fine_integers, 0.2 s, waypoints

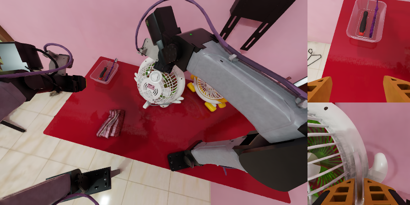R 381 -166 267, 71 -28 -65, 50 -45 74, 7. L 392 226 171, 66 -18 -73, -27 -96 0, 59. Camera 25 -7 568, 46 -19 -87, -20 -97 10
38137,-16598,26670,21213,10999,7221,652,39153,22588,17108,28066,-3803,11147,5909

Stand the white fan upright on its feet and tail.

31333,-10063,26670,16484,8539,7659,0,39129,22677,17068,28130,-3803,11110,5962
